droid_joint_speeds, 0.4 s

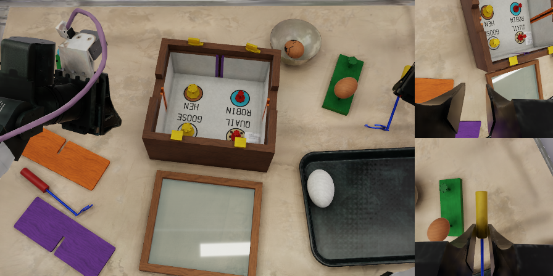R joints -15 98 66 -12 -3 15, 434 -410 110, 70 -15 -70, -40 -89 -21, 18. L joints -13 79 70 -41 18 -2, 328 179 203, 53 -42 -73, -36 -90 26, 31. Camera 0 2 855, 40 0 -92, -1 -100 0

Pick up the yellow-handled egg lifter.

[0.24, -0.32, -0.25, 0.09, -0.06, 0.51, 1.00, -0.11, 0.24, 0.21, -0.07, 0.17, -0.13, 0.67]
